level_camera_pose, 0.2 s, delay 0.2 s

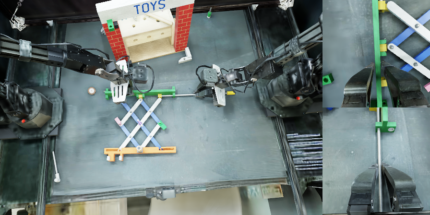R 126 801 326, -72 69 -3, -5 -1 100, 5. L -121 783 328, 34 94 1, 3 0 -100, 9. Camera 818, -1 95 32, 100 1 0
R531700332428569497495499600005 L470696332534594501503500400009

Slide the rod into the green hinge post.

R530701331429570497495499600000 L470696332534594501503500400000
